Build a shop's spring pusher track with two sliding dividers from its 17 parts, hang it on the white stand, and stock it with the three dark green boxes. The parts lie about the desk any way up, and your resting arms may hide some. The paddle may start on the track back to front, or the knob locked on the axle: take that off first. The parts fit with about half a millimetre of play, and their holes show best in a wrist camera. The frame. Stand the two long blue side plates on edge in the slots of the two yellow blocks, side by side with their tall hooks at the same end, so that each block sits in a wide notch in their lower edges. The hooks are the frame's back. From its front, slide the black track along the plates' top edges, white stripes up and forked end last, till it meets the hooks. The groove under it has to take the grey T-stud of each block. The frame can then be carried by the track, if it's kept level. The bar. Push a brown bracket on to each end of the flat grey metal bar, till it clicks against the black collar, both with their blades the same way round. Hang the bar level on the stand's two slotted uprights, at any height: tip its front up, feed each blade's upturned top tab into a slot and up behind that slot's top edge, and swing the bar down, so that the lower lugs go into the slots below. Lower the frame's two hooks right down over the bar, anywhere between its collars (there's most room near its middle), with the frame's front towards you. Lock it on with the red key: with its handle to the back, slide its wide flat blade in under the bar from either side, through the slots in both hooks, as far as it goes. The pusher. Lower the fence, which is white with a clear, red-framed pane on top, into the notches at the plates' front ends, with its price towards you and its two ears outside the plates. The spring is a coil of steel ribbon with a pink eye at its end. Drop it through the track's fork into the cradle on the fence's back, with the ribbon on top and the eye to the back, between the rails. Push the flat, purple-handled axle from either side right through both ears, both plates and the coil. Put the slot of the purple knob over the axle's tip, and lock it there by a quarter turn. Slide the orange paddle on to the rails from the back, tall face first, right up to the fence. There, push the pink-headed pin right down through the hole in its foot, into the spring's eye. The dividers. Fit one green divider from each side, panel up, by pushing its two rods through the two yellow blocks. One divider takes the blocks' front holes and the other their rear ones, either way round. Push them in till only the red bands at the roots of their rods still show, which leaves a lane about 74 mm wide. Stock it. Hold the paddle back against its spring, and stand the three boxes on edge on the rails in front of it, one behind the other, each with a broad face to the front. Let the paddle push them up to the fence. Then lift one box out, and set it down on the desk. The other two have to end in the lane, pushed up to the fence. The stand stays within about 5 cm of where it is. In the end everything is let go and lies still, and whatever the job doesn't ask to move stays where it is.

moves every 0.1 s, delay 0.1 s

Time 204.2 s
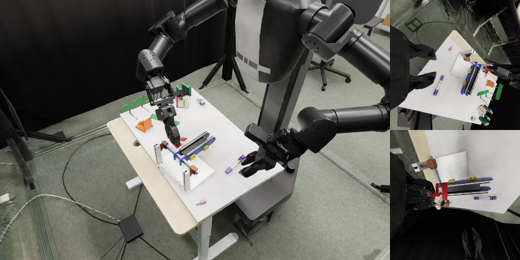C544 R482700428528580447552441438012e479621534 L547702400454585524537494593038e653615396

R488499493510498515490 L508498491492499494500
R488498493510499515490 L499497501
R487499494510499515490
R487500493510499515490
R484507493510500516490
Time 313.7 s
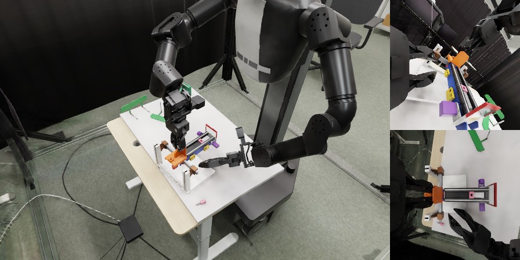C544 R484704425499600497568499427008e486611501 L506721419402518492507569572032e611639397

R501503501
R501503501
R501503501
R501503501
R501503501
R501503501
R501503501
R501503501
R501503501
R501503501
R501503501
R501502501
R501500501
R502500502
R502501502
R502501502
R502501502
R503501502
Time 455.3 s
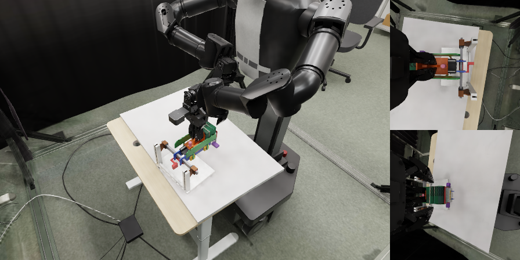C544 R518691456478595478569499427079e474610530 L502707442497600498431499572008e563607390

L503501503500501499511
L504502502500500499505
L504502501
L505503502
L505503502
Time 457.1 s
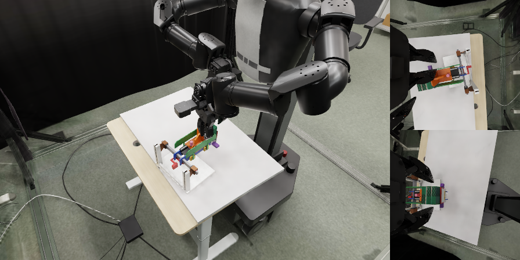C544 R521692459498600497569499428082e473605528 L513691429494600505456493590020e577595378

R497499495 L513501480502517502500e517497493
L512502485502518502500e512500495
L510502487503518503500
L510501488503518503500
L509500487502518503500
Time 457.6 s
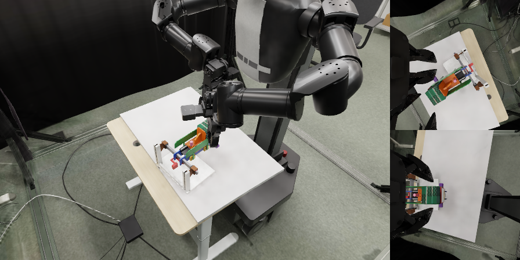C544 R520692458498600497568499427083e472604527 L518691422491599511486488598020e584592375

L509500488502518503500
L509501488503518504500
L509500488502517504500
L510500490502517504500
L511500492503519505500
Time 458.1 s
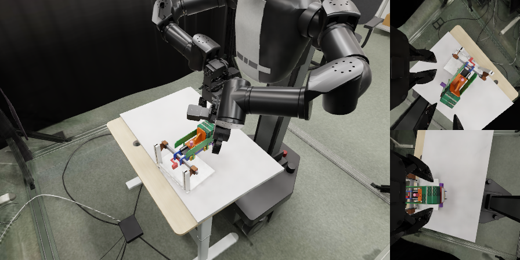C544 R520692458498600497568499427083e473604526 L522691414487597519524484596020e590590373

L511500490502518505500
L513501491502518505500
L513501492502518505500e525502497
L515503491502518505500e527502497
L515504493502518505500
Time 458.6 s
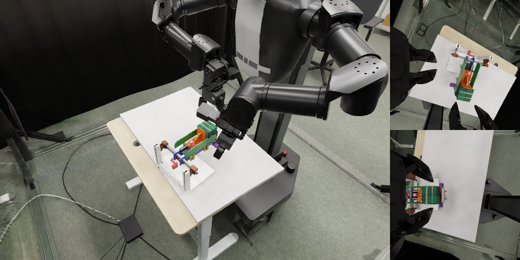C544 R520692458498600497568499427083e473604526 L525691408484595526554487583020e600590371

L523508490501517505500
L527510489502517505500
L534515489502515504500
L536517490501512504500
L535517492501509503500
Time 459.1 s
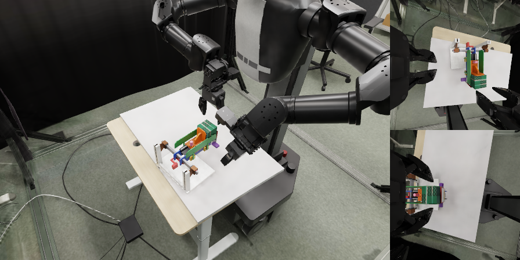C544 R520692458498600497568499427083e473604526 L536694401481593533580495560020e618589372

L524512497501505501500
L519510497501504500500
L517510496501506501500
L520511495501504501500
L517509496501503500500
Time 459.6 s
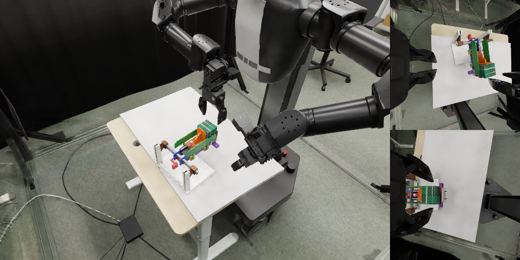C544 R520692458498600497568499427083e473604526 L543698399480591535586499551020e627590374

L514508498501503500500
L511507498
L512507498501502499500
L511506499501503500500
L511507498
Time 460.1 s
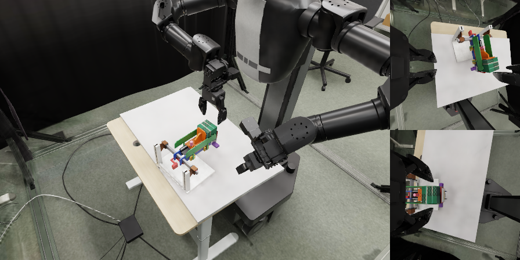C544 R520692458498600497568499427083e473604526 L547700397480591537589500546020e630590375

L511506499500501499500
L508505500
L505503502
L505503502
L504503502
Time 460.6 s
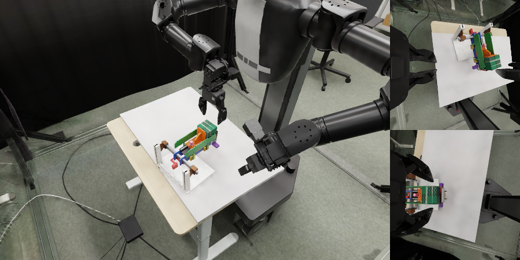C544 R520692458498600497568499427083e473604526 L549701396480591537589501545020e632590375

L504503502
L504503502
L504503502
L504503502
L503502501
L502501501
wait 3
R501509500
R501518500
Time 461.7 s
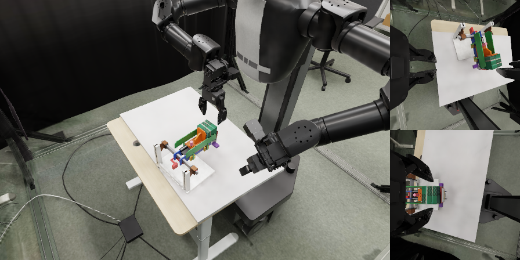C544 R520693457498600497568499427083e473605526 L550702397481591537589500545020e632590375

R501519502
R500516501
R500509501501499500460
R500503501501499500460
R500500500500500500460
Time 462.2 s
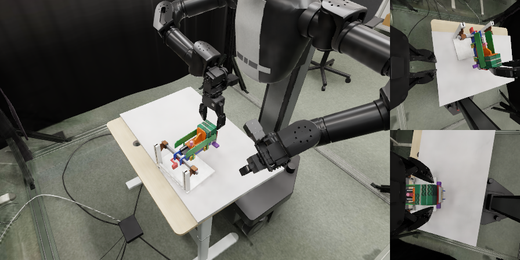C544 R520700458498600498568499427069e474607525 L550702397481591538589500545020e632590375

R500500500500500500460
R500500500500500500460
R500500500500500500460
R500497500
R500494500
R500489500
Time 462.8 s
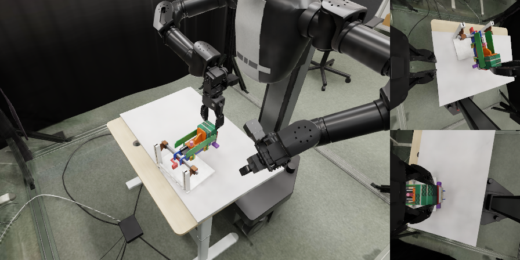C544 R520699458498600498568500427061e474607525 L550702397481591538589500545020e632590375

R500486501
R500484500
R500484499
R501484499
R500484499
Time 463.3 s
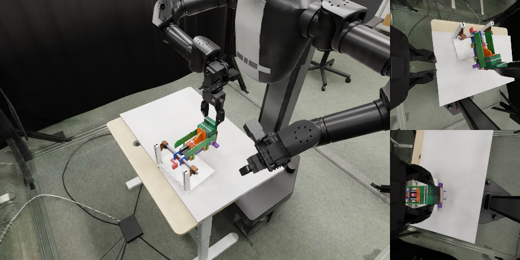C544 R520693458498600498568500427060e473605526 L550702397481591538589500545020e632590375

R502486501
R505489504
R507492506
R509495508
R504498504
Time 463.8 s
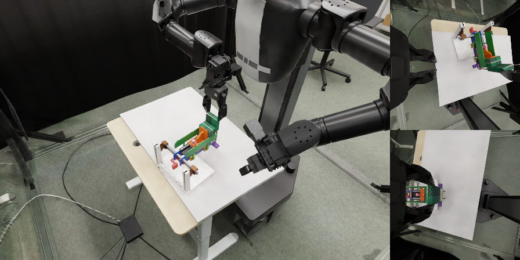C544 R523688460499600498568499427060e472603527 L550702397481591538589500545020e632590375

R504493505
R505487506
R504490503
R500495500
R498498500
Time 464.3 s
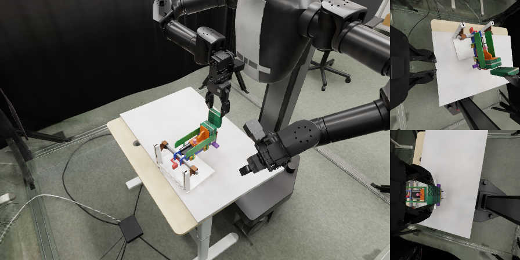C544 R525685462499600498569500427060e472603528 L550702397481591538589500545020e632590375

R498498499
R499498499
R499498499
R499498499
R499498499
R499498499
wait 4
R491499513500496500490
R483497525500492500490
R478497531501491500490
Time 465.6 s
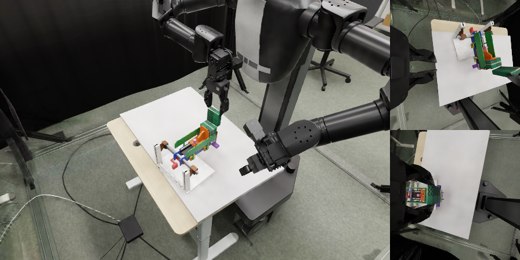C544 R523684465499600498572499430060e471601531 L550702397481591538589500545020e632590375

R487498518501494500490
R487500518500491500490
R484502525500484499490
R479514525501484500490
R481525519501486500490
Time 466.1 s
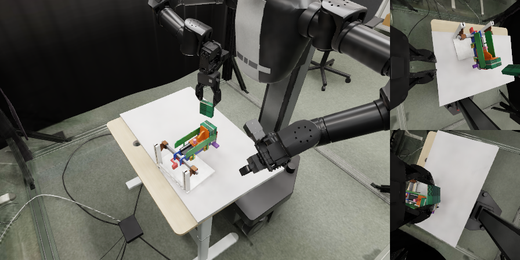C544 R515684477500600498585499448060e469596543 L550702397481591538589500545020e632590375

R488522515502491500490
R491525510502494500490
R493532507501493500490
R494538509501493499490
R498525507501496499490
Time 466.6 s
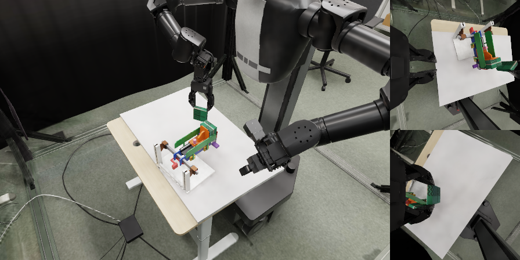C544 R509698482500600498593499463060e469597545 L550702397481591538589500545020e632590375

R496524507502496500490
R495531506501493500490
R494535508501493499490
R497525507501495499490
R497521506501496500490
